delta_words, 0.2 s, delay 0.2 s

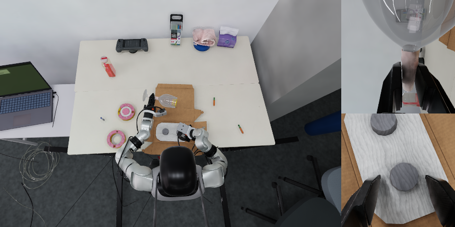R 62 992 205, -57 79 22, 39 2 92, 55. L -94 869 380, 18 0 98, 0 100 0, 14. Camera 1016, 0 95 31, 100 0 0

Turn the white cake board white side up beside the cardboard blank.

R left 2 down 4 away 1 tipaway 1 close 42 L right 0 tipaway 0 close 14
